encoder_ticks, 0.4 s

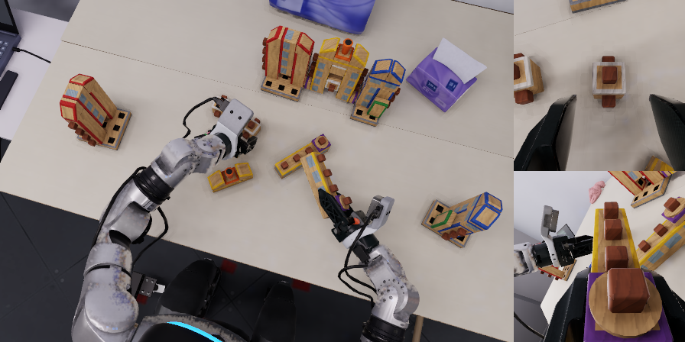R joints -27 -31 2 10 73 50 26, 355 -68 115, 54 83 -14, 45 -43 -78, 31. L joints -50 36 -25 18 -64 56 21, 421 145 62, 69 -13 -71, -19 -98 0, 54. Camera 137 -22 857, 26 12 -96, 43 -90 0
1743,1691,2070,2161,2877,2618,2346,31,1476,2452,1761,2252,1324,2682,2288,54

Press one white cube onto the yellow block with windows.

1743,1690,2070,2161,2877,2618,2346,0,1437,2384,1684,2459,1431,2538,2161,55
